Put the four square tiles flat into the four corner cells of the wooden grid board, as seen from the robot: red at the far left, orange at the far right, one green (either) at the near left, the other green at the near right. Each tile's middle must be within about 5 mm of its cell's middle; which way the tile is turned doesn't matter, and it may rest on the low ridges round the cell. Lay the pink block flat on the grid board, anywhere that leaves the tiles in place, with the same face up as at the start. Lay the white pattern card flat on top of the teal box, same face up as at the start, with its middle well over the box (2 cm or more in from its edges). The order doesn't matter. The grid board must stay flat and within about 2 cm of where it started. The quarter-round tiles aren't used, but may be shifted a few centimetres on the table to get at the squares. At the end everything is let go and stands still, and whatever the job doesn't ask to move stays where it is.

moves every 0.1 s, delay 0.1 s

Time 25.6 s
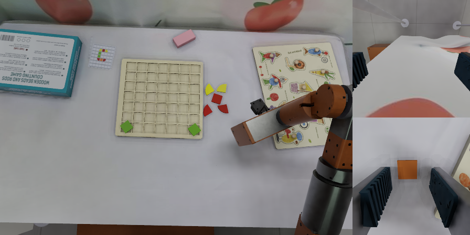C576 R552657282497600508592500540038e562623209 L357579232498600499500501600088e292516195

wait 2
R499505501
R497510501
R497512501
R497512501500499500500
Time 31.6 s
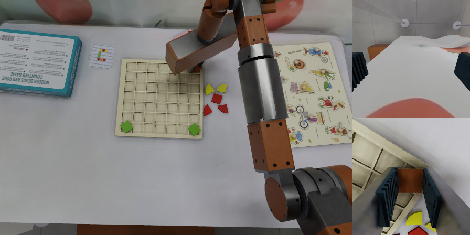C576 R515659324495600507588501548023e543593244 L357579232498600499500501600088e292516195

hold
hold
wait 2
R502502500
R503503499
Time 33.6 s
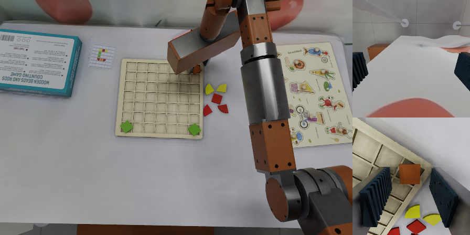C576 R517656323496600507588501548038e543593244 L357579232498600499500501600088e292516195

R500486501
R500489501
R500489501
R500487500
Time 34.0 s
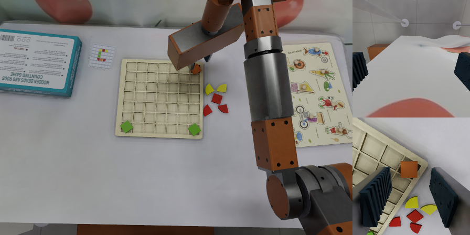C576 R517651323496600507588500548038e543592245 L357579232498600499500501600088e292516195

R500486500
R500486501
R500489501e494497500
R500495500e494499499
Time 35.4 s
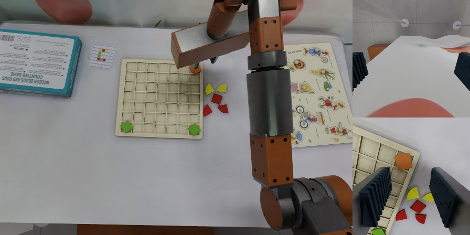C576 R521648320499599513596498528038e542599239 L357579232498600499500501600088e292516195

R517515479507524499500e506532468
R514514476507524500500e506529467
R512511476508523501500e506527466
R510508476508520502500e505524467
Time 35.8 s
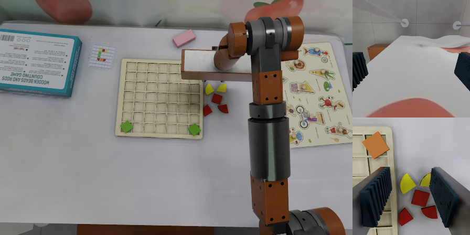C576 R527653313505597522600496495038e545610228 L357579232498600499500501600088e292516195

R508506478506516502500e505519472
R505504482504512501500e504513479
R503502489503507501500e502508487
R501501496e501503494
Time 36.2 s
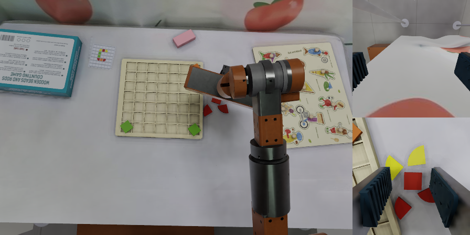C576 R531655304509595529595500469038e547618216 L357579232498600499500501600088e292516195

hold
hold
hold
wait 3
R500501501502500499493
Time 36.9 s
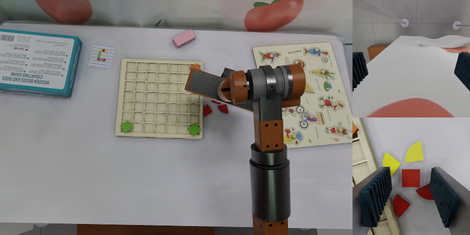C576 R531656303509595529595501468038e547619215 L357579232498600499500501600088e292516195

R501503501504500499493
R501504500504500499500
R501504501504500498500
R500504501504500498500
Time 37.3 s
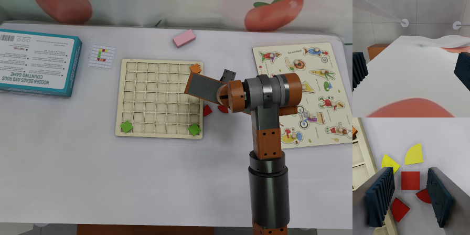C576 R531657304511593534595501468032e548620212 L357579232498600499500501600088e292516195

R500504500504500498500
R500503500
R500503500
R500503500
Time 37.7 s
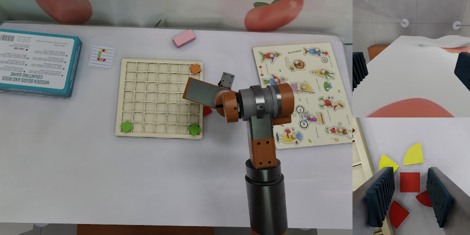C576 R531658304513592538595500468032e548622209 L357579232498600499500501600088e292516195

R500503500
R500503500
R500504501
R500503501
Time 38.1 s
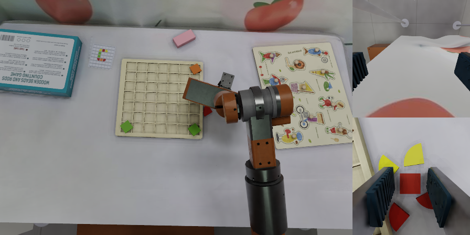C576 R531659304513592538595500468032e548622209 L357579232498600499500501600088e292516195

hold
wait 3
R500502499
R500504499
R500506500
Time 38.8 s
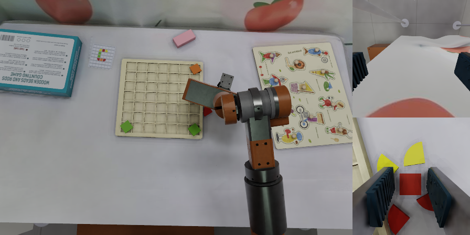C576 R531660304513591538595500468032e548622208 L357579232498600499500501600088e292516195

R500506500
R500505500
R500504500
R500501500500500500487
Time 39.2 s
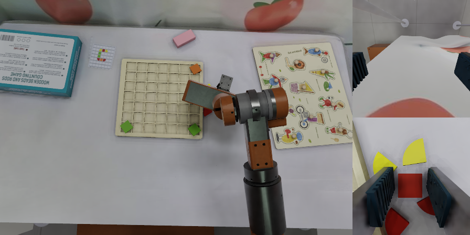C576 R531662304513591539595500468032e549623208 L357579232498600499500501600088e292516195

R500500500500500500487
R500501500500499500494
hold
hold
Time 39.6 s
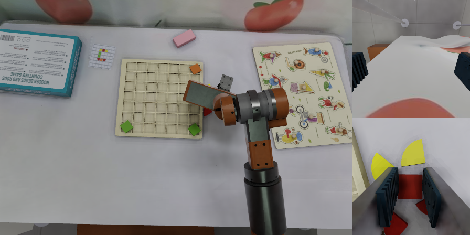C576 R532662304513591539595500468023e549623208 L357579232498600499500501600088e292516195

hold
R500495500500500500506
R500490500
R500488500
R500486500
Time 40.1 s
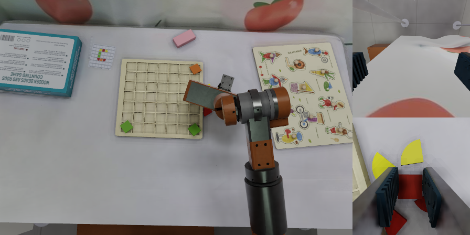C576 R532661304513591538595500468023e549622208 L357579232498600499500501600088e292516195

R499486501
R500486501
R500485501
R499486501
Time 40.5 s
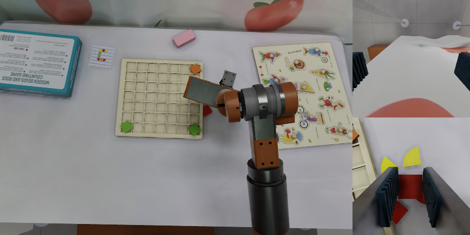C576 R532655304513591538595500468023e548621210 L357579232498600499500501600088e292516195

R499492501
R500498500
hold
hold
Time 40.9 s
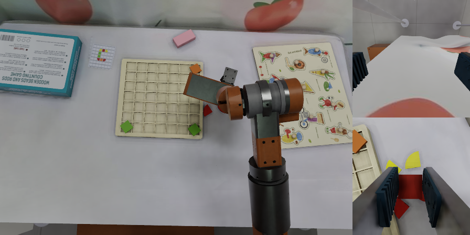C576 R531652304513591539595500468023e548621212 L357579232498600499500501600088e292516195

hold
R496500503500498500500e498499502
R485503512499493500500e493495507
R470505522499487501500e486490514
R456506529499482501500e481485519
R446506531499478500500e477480523
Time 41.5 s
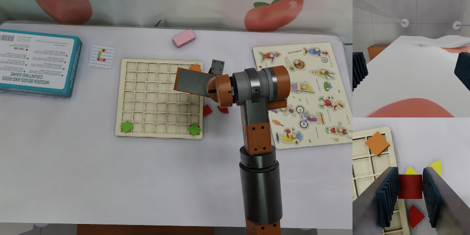C576 R525653309509592539598500479023e545619214 L357579232498600499500501600088e292516195

R438505530499475500500e475476525
R433504526499474501500e474474524
R432502521500474501500e474473521
R436500515501476501500e477475518
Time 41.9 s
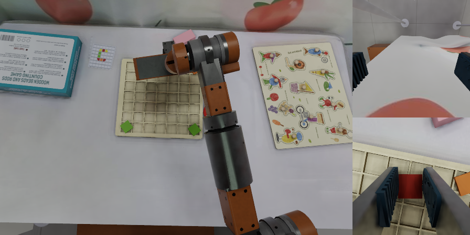C576 R495656323492592538598500521023e533608225 L357579232498600499500501600088e292516195

R445499508502480500500e481478514
R459500504501485500500e485483509
R476500501500491500500e491489506
R490499500e497497502
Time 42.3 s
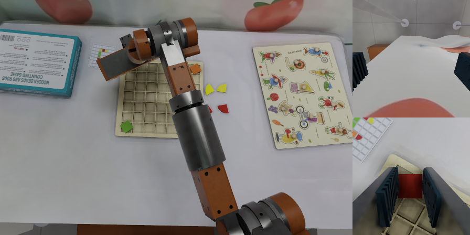C576 R475657326481592536589500546023e526599231 L357579232498600499500501600088e292516195

hold
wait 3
R500501500
R499503500
R498503500
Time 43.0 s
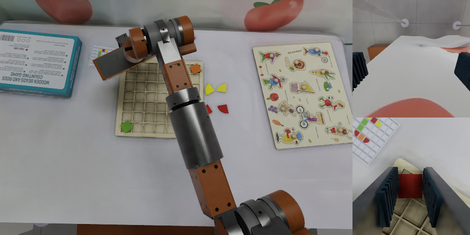C576 R473657326480591535588500548023e525598232 L357579232498600499500501600088e292516195

R498503500
R499503500
R499504500
R499504500
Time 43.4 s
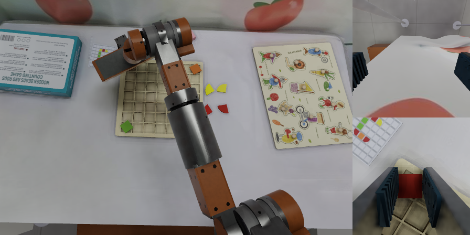C576 R472658326480591535588500548023e525598232 L357579232498600499500501600088e292516195

R500503500
hold
hold
hold
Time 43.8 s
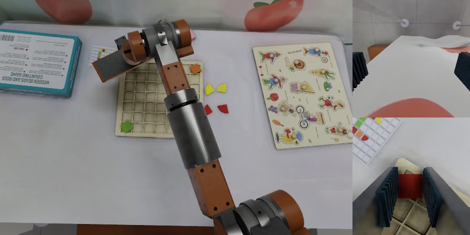C576 R472659326480591535587500548023e525598232 L357579232498600499500501600088e292516195

hold
R500502500
R501504500
R501503500500500500515
R500501500500500500515
R500500500500500500508
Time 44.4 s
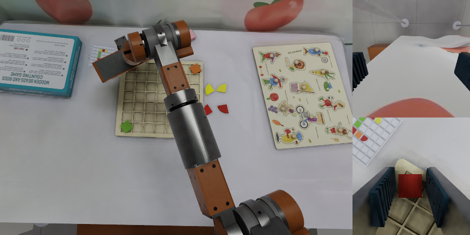C576 R472659326480591535587500549034e525598232 L357579232498600499500501600088e292516195

hold
hold
hold
R500495500500500500538
R500490500500500500538
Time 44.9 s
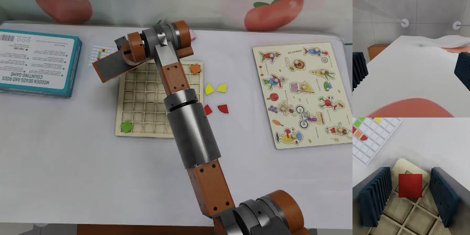C576 R472659326480591535587500549043e525598232 L357579232498600499500501600088e292516195

R499488500501500500528
R500487500501500500516
R500486500
R500486501
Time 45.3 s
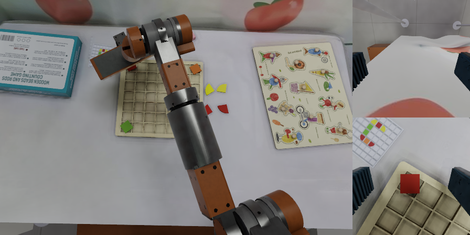C576 R472655326480591536587500548076e524598232 L357579232498600499500501600088e292516195

R500486500
R500489500
R499489501
R500487501
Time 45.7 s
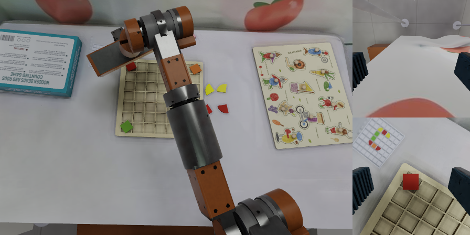C576 R472649326480591536587500549076e524597232 L357579232498600499500501600088e292516195

R500486500
R500486500
R500489501
R500495501
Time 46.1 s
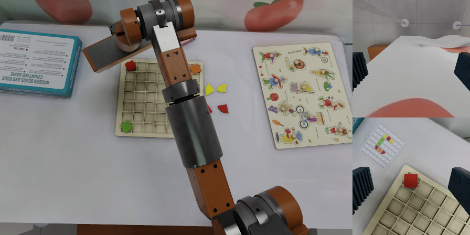C576 R472644326480591536587500549076e523596233 L357579232498600499500501600088e292516195

hold
hold
hold
R510504506e506499504
R537516522499498500500e521499513
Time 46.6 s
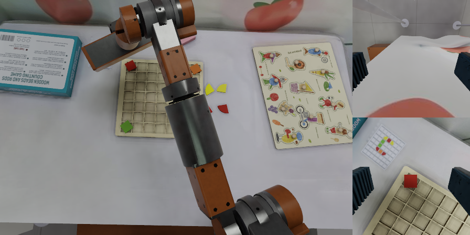C576 R472643326480591536587500549076e525596234 L357579232498600499500501600088e292516195

R567526538499496499500e538498521
R584527543500496500500e547497524
R580521537501497501500e545497519
R554512522e530497512
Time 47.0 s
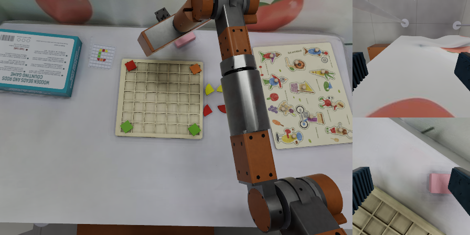C576 R500653342478591535584500554076e538595241 L357579232498600499500501600088e292516195

R522504508e512498505
R504500502
hold
hold
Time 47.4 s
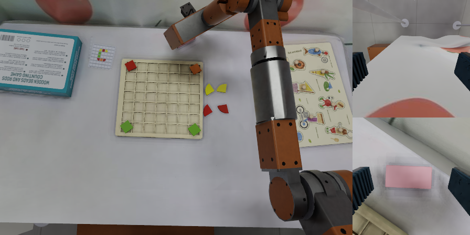C576 R510655346477591535584500554076e545594244 L357579232498600499500501600088e292516195

hold
R499505500500501500500
R498508500500502500500
R499509500
R499509500500502500500
R499510500
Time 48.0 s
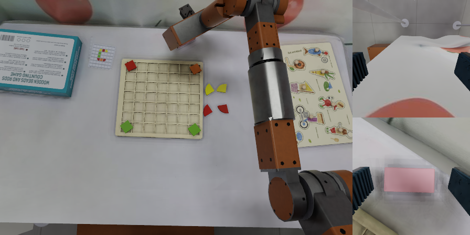C576 R509657347478591536585501552076e545594244 L357579232498600499500501600088e292516195

R499510500
R500508499
R500507499
R500505500
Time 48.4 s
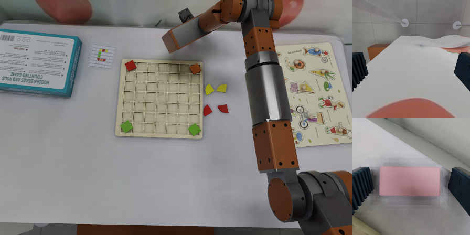C576 R509660347478591536586501551076e544594244 L357579232498600499500501600088e292516195

R500503500
R500501500500501500476
R500500500500501500476
R500500500500500500485
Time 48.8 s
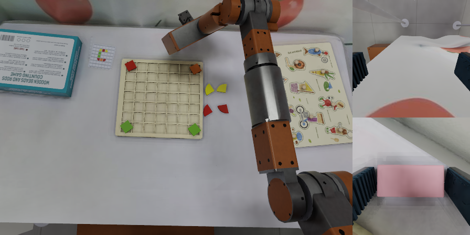C576 R509662346478591536586501551063e544594244 L357579232498600499500501600088e292516195

R500500500500500500494
R500500500500500500494
R500500500500500500494
R500495500500500500504
R500490500
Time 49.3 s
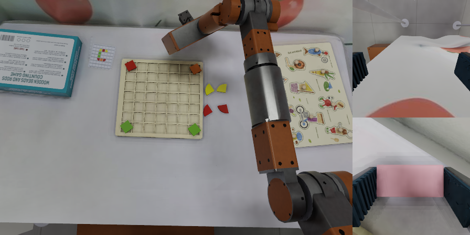C576 R509662346478591536586501551059e544594244 L357579232498600499500501600088e292516195

R500488501
R500487501
R500486500
R499486500
